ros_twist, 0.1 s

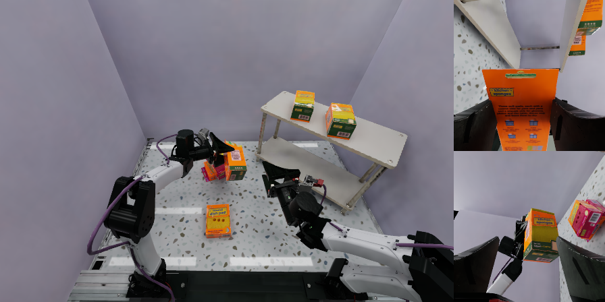R 305 -81 265, 98 18 10, 12 -10 -99, 87. L 414 49 240, 41 -90 -17, -6 -21 98, 65. Camera -120 45 809, 70 2 -72, 1 -100 -2

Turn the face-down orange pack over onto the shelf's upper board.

right_twist: {linear: {x: 0.027, y: 0.018, z: -0.009}, angular: {x: 0.12, y: -0.04, z: 0.07}}
right_gripper: {position: 0.086}
left_twist: {linear: {x: -0.006, y: -0.017, z: 0.023}, angular: {x: -0.13, y: -0.06, z: -0.06}}
left_gripper: {position: 0.060}
